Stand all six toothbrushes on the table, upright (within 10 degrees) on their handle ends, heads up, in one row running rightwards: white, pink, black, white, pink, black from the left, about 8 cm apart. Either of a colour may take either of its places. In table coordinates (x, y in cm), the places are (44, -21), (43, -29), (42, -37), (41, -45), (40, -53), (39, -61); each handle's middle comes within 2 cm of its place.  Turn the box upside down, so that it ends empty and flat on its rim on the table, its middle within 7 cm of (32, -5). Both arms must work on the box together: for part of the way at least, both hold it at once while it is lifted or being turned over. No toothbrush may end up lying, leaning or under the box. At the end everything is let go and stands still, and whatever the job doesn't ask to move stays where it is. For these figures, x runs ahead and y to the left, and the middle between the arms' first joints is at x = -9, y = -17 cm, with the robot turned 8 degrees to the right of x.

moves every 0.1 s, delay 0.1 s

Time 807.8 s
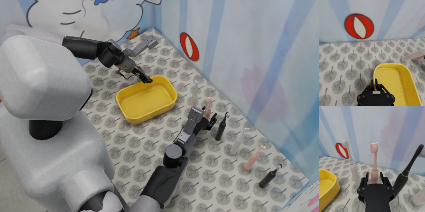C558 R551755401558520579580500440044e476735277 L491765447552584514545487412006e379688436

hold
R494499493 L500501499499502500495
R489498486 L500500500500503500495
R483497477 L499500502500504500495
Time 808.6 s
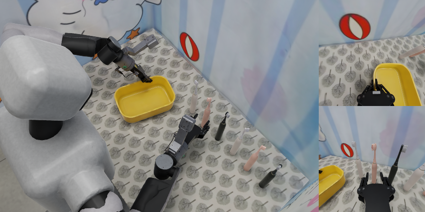C558 R541751390558520579581500441044e471733264 L490765447554584508537486408006e378686436

R469499500494489504500 L498500505500509500495
R473496500495490503500 L497500507501507500495
R474500508495489504500 L497499507501506500495
R471501516493486505500 L498499505500507500495
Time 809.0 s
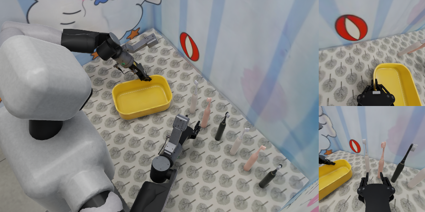C558 R530752391543531585589502454044e472731260 L490765449554584502525486404006e378684436

R481498513496490503500 L499499505500505500495
R482496513496490503500e508502508 L499499504
R473501516493486505500e512503512 L500499502500502500495
R482496513497491503500
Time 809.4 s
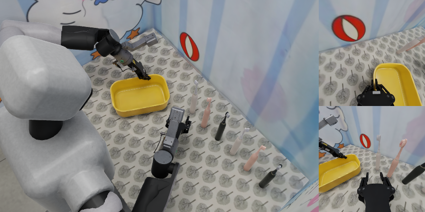C558 R520753397525541588595505471044e477732263 L489764450554584499520486403006e378684437

R484496517497491503500
R476501523493486506500
R486498517496490503500
R493498521497491502492
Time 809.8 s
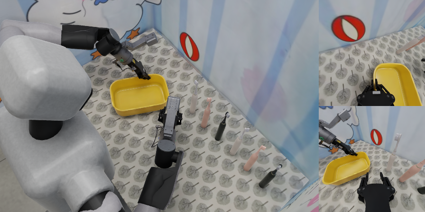C558 R513752404510547588598509484044e484733271 L489764450554584499520486403006e378683437

R488504527494487505492
R493500524496490503495
R499498522497493501500
R498503521496493502500
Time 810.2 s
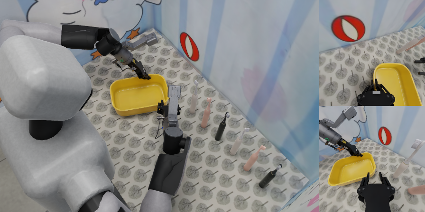C558 R509754413494553585599515498037e492732280 L489764450554584499520486403006e378683437

R500501521497494502500
R500501517497495502500
R499501513498495502500
R500500509499497501500
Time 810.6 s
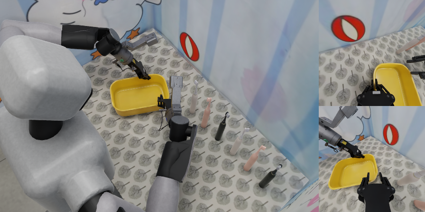C558 R508754420485556582598518506037e497730289 L489764450554584499520486403006e378684437

R501501507499498500500
R499501507499498501500
R500502507498498501500
R500502506498498501500
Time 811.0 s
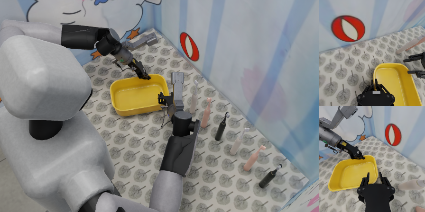C558 R508754423482557580598519508037e500728292 L489764450554584499520486403006e378684437

R500501506499498500500
R500501505499498500500
R499501503
hold
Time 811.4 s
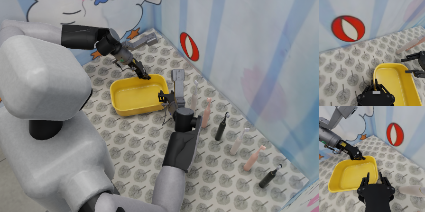C558 R508754425480557579598520510037e502727295 L489764450554584499520486403006e378684437

hold
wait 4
R505504503
R509508506500498500500
R505514511
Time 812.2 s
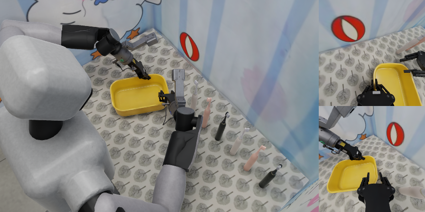C558 R509756426479557579597520512037e502727297 L489764450554584499520486403006e378684437

R500520516
R495518515
R496514511
R499507506500500500463
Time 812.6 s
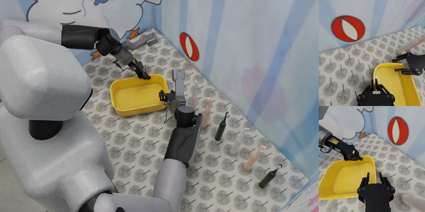C558 R509763431479557579597520512037e502726301 L489764450554584499520486403006e378684437

R500502502500500500463
R501499501500500500477
R499499501500500500495
R499498501501500500495
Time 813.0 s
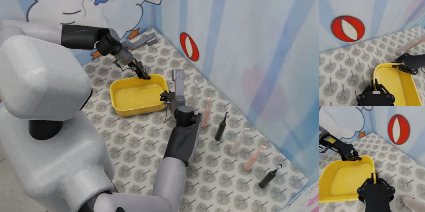C558 R509764432479558579597520512007e502726302 L489764450554584499520486403006e378683437

R499499500501500500495
R499490500501500499495 L500493501501500498495
R500481501501500497495 L500485501501500497495
R501469502502499492495 L501475501502499492495
R502461503503498488495 L502469502503499488495
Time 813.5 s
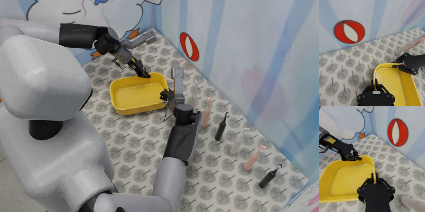C558 R510758432482558579598514512007e503725301 L490759450559581500519486403006e375680436

R500460503504498485495 L501470502503499485495
R499463502505498482495 L500474501504499483495
R497465501505497481495 L499477500504498482495
R496467501505497481495 L498479500504498482495
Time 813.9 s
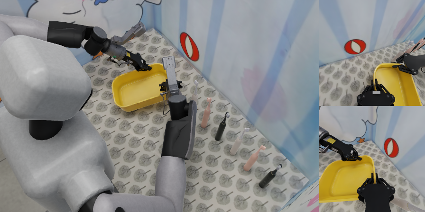C558 R511742433495556583598488514007e506723301 L491746452578563506518487402006e368673434

R494469500505498482495 L497481500505499483495
R493471499504498482495 L497483499505499483495
R492474499504497482495 L496485499504498483495
R492475499505497482495 L496486499504498483495
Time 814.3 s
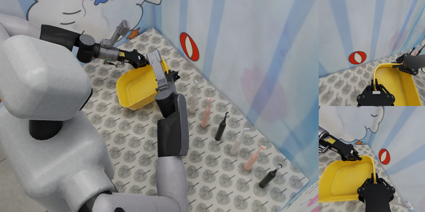C558 R509729434508550586591461514007e510721300 L491737452592539512517490402006e364670433

R491478499505497481495 L496488499504499483495
R491480498505498481495 L497490499505499483495
R490483497505498482495 L497493498505498482540
R489485497505498482495 L497494498504498482540
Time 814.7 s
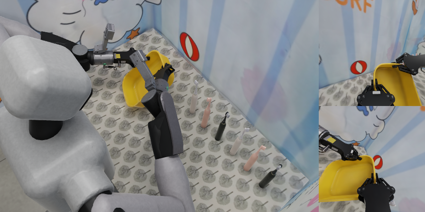C558 R506721433518540590577437513006e513719300 L491730452598510516517493402014e364672432

R489485497505498481495 L496497496502498493540
R489484497506498481495 L496497496500497502537
R489487497506498482495 L496492495500497504524
R488490496506497482495 L496492495500497504511
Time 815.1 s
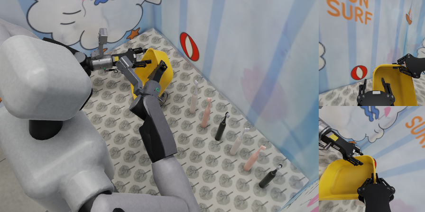C558 R502715432525527593557418508006e516717299 L490727451598505520520494402068e365674432

R488492496506497482495 L496493494500497503500
R489493495506498482495 L496494494501497503500
R488493495507498482495 L495495493501497504500
R488494495507498482495 L494494493500497504500
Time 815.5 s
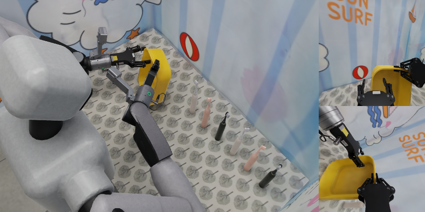C558 R498712431527511596532405501006e518715298 L488724449596509525526495403069e363669432

R489498495506498482495 L494497493500497504500
R490502495506498482495 L494500493500497504500
R491506495506498481495e498504494 L495505493500497504500
R491510495506498481495e496506494 L495509493500497504500
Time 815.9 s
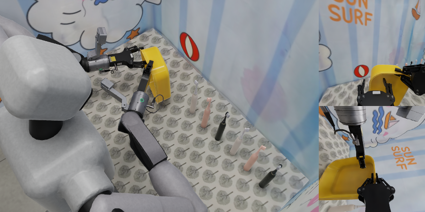C558 R493711429525494597505400492006e519714297 L487722446595513530530497405069e362666432

R492517494506499483495 L495513494500497504500
R493518495506499484495 L496514494500498504500
R496513497504499490495 L497511496499499503500
R497509498503499493495 L497509497499499502500
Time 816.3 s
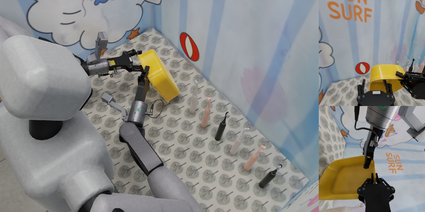C558 R490717427521482596484402485006e517716295 L485726445593516533534498406069e362667432

R496507498504499492495 L497510498500498502500
R496509498503499493495 L497511497
R497507498502499494495 L497510497500499502500
R497504499502499495495 L497508499
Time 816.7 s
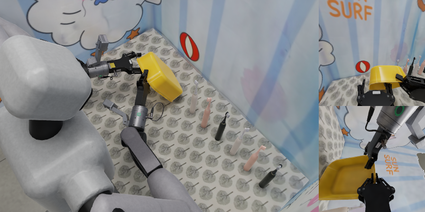C558 R489720426518476595475405481006e516717295 L485728444592517535536499407069e363669432

R498504499502499496495 L498507498500499503500
R498505499502499496495 L497507498500498503500
R498505499502500495495 L497506497499498502500
R498503499502500497495 L498506497
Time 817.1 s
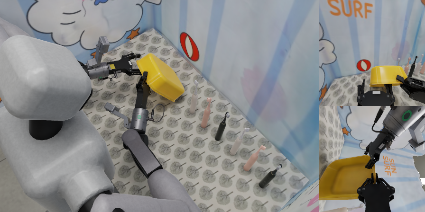C558 R489723426516473595469407478006e516718295 L484730444591519537538500408069e363670432

L498505499
L498504499
R499498500 L498504499
R499498500 L498503500
